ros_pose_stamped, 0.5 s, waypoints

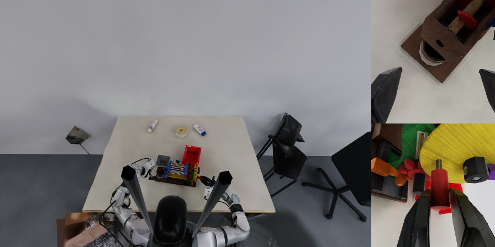R 321 -137 111, 59 77 -24, 50 -11 86, 16. L 347 176 80, 24 -52 -82, -80 -58 13, 81. Camera -49 -47 1061, 65 3 -76, 6 -100 1
right_pose: {position: {x: 0.3209, y: -0.1375, z: 0.1109}, orientation: {x: 0.423, y: 0.664, z: 0.615, w: 0.053}}
right_gripper: {position: 0.0162}
left_pose: {position: {x: 0.3467, y: 0.1762, z: 0.0795}, orientation: {x: 0.859, y: -0.416, z: 0.230, w: 0.189}}
left_gripper: {position: 0.0812}

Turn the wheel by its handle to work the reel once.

right_pose: {position: {x: 0.3125, y: -0.1374, z: 0.1207}, orientation: {x: 0.422, y: 0.661, z: 0.618, w: 0.052}}
right_gripper: {position: 0.0000}
left_pose: {position: {x: 0.3458, y: 0.1767, z: 0.0799}, orientation: {x: 0.858, y: -0.415, z: 0.234, w: 0.192}}
left_gripper: {position: 0.0826}
